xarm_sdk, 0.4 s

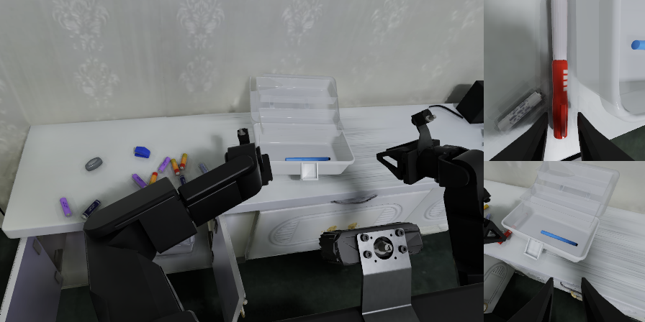R 507 -286 516, 77 28 -57, 34 -94 0, 29. L 596 -28 349, 32 -33 -89, -12 -94 31, 31. Base. Camera 81 193 1022, 64 -22 -73, -20 -97 12
right.set_servo_cartesian([507.0, -286.3, 516.3, 179.8, -55.1, 20.0])
right.set_gripper_position(248)
left.set_servo_cartesian([596.4, -28.1, 348.7, 160.9, -19.8, -0.6])
left.set_gripper_position(260)
base.move(0.0, 0.0, 0.0)

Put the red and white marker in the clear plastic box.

right.set_servo_cartesian([507.0, -286.3, 516.0, 179.8, -55.1, 19.9])
right.set_gripper_position(254)
left.set_servo_cartesian([595.5, -27.3, 342.9, 161.0, -19.3, -0.4])
left.set_gripper_position(267)
